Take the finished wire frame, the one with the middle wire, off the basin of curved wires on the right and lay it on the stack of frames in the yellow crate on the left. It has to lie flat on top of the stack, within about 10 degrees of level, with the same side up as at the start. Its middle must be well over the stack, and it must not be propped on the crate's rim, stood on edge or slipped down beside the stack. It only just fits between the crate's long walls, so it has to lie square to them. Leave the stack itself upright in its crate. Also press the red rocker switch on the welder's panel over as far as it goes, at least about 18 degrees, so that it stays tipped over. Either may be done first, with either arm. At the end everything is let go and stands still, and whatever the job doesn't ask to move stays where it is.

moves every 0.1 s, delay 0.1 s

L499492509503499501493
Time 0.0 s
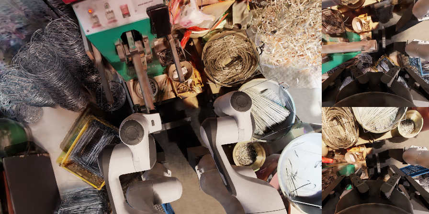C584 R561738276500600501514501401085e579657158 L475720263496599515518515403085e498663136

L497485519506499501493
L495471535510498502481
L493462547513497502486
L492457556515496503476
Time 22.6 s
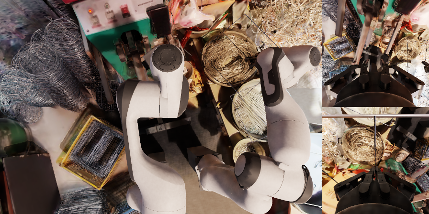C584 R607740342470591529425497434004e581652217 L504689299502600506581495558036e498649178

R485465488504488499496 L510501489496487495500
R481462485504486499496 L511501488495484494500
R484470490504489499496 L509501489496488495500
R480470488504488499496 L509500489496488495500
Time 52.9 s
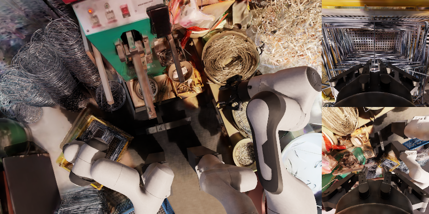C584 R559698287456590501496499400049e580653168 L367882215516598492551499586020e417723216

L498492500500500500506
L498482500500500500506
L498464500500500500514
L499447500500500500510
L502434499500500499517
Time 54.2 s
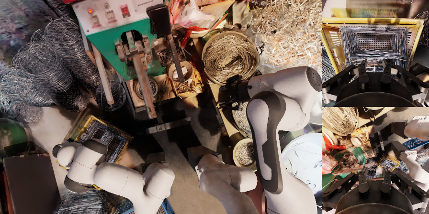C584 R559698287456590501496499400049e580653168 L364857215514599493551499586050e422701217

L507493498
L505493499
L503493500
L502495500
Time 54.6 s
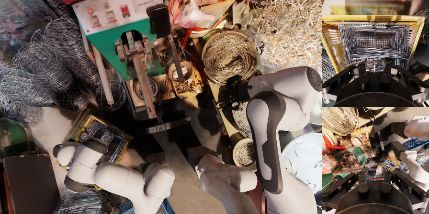C584 R559698287456590501496499400049e580653168 L366856215516598492551499586050e423701217

L501497499
hold
hold
L499502499
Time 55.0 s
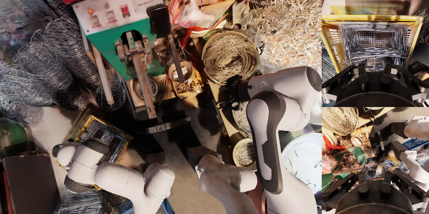C584 R559698287456590501496499400049e580653168 L366855215516598492551499586050e423699217

L499502500
L499502500
L499502500
L499502500
L499502500
L499502500
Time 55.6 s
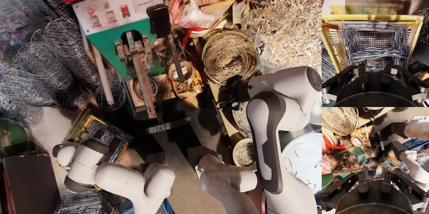C584 R559698287456590501496499400049e580653168 L366855214516598492551499586050e423699217

L499502500
L499502500
L499502500
L499502500
L499502500
L499502500
L498502501
L498501501
L498501501
L498501501
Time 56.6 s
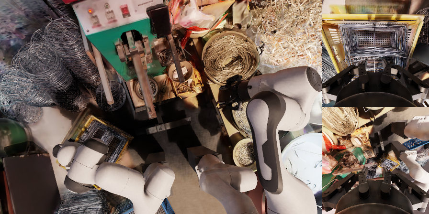C584 R559698287456590501496499400049e580653168 L367855214516598492551499586050e423699217

done
